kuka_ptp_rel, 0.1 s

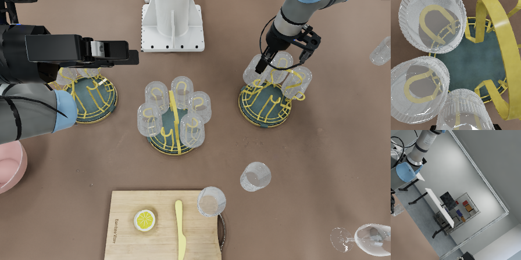R joints 61 -36 62 36 128 -5, 594 -65 539, 1 100 0, 58 -1 81, 87. L joints -33 -99 -125 -89 -116 -121, 315 288 162, -6 -5 -100, 81 -59 -2, 66. Camera 834 -16 815, -40 9 -91, 7 100 7

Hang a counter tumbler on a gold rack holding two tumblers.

R: GRIP(87.6)
L: PTP_REL {A1 0.03, A2 0.03, A3 0.03, A4 -0.08, A5 0.02, A6 -0.01}
L: GRIP(78.6)
